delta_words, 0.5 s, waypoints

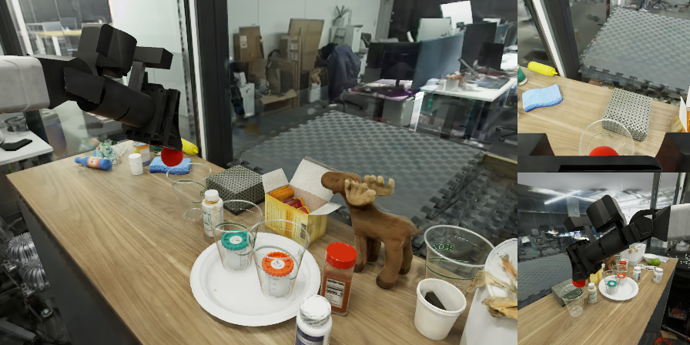R -173 239 596, 37 49 79, 90 0 -43, 37. Camera 426, 0 45 89, 100 0 0

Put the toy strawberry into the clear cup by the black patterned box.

R right 6 down 9 near 3 tipnear 1 close 4
